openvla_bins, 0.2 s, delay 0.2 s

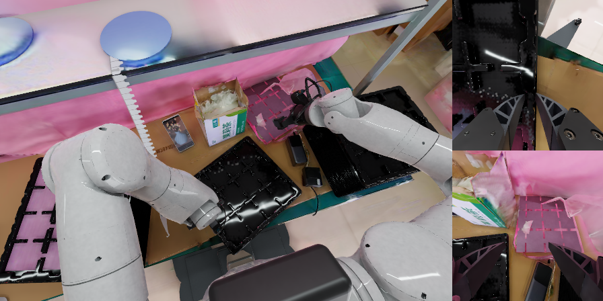R 221 -124 789, -31 -11 94, 84 -50 22, 80. L -71 256 813, 0 40 92, -77 58 -25, 29. Camera 872, 0 -39 -92

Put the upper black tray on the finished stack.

128 128 128 128 128 128 255 128 126 125 128 128 128 0
